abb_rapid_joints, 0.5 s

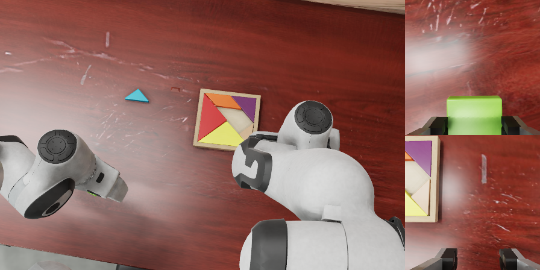R joints 8 16 -4 -144 4 163 41, 476 -196 91, 6 1 -100, 8 -100 0, 39. L joints 68 11 -50 -165 50 169 29, 328 250 73, 2 0 -100, -26 -97 -1, 47. Camera 91 -64 1226, 33 6 -94, 19 -98 0
T_ROB_R: MoveAbsJ [8.1,16.1,-4.3,-143.8,4.1,163.2,40.6], vmax, fine, tool0;
T_ROB_R: g_MoveTo 39.3;
T_ROB_L: MoveAbsJ [68.2,11.2,-50.2,-164.6,50.2,169.4,29.0], vmax, fine, tool0;
T_ROB_L: g_MoveTo 47.0;

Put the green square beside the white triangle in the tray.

T_ROB_R: MoveAbsJ [4.2,12.0,-5.3,-148.3,4.4,162.0,35.3], vmax, fine, tool0;
T_ROB_R: g_MoveTo 41.1;
T_ROB_L: MoveAbsJ [54.9,18.1,-49.0,-155.4,52.1,164.3,20.8], vmax, fine, tool0;
T_ROB_L: g_MoveTo 41.3;
